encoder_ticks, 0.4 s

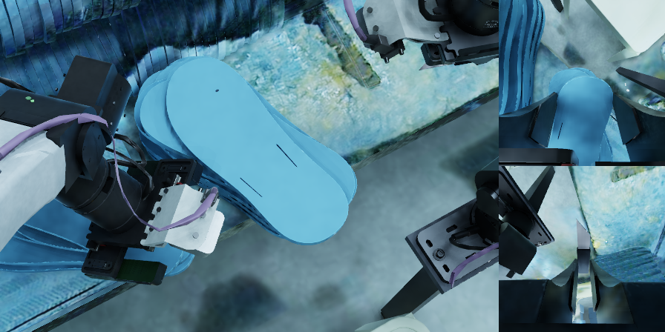R joints 8 63 66 -88 0 -67, 152 -321 194, 9 1 -100, 96 -27 8, 17. L joints -43 95 64 -60 35 93, 157 70 81, -41 -40 -82, -70 71 0, 81. Camera -80 89 804, 34 -19 -92, -48 -88 1
2134,2764,2803,1043,2046,1291,17,1555,3127,2771,1363,2444,3106,81

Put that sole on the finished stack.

2134,2764,2803,1043,2046,1291,11,1552,3139,2751,1380,2445,3110,60
